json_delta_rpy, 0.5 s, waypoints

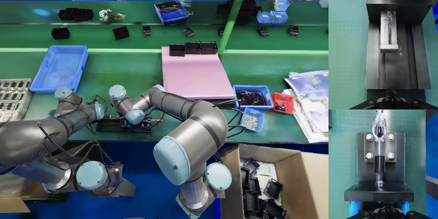R 328 177 86, 0 1 -100, -100 1 0, 0. L 357 363 45, -1 -32 -95, -100 1 0, 0. Camera -122 -46 1039, 49 1 -87, 1 -100 0

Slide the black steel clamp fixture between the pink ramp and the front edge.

{"right": {"position": {"x": -0.2, "y": 5.7, "z": -0.7}, "rotation": {"roll": -0.2, "pitch": 0.0, "yaw": -0.1}}, "left": {"position": {"x": -0.4, "y": 4.3, "z": -1.6}, "rotation": {"roll": -0.2, "pitch": 0.0, "yaw": -0.1}}}
